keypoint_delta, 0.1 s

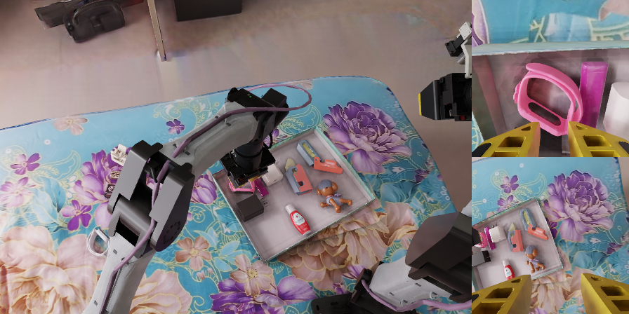R 332 489 392, -22 85 48, 97 17 15, 36. L 22 759 394, -2 100 -3, 88 3 48, 20. Camera 808, 0 86 51, 100 0 0

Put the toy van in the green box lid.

R500500500504501501495500499 L450470497503500507498500497
